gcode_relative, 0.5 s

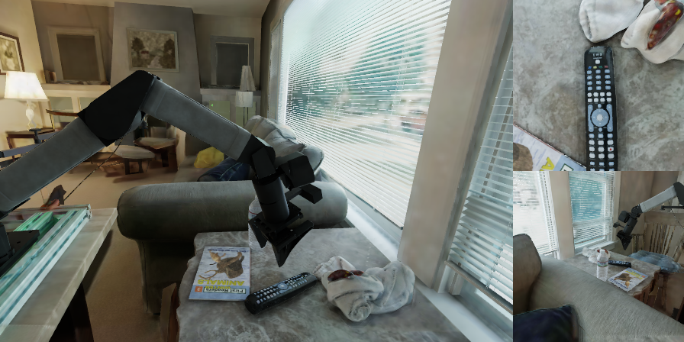R 528 -12 150, 36 15 -92, 27 -96 -6, 73. Camera 349 -488 498, 26 92 -28, 96 -26 4

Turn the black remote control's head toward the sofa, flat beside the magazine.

G91 G1 X-0.8 Y-1.4 Z-24.3 A0.4 B1.3 C0.8 S73.2
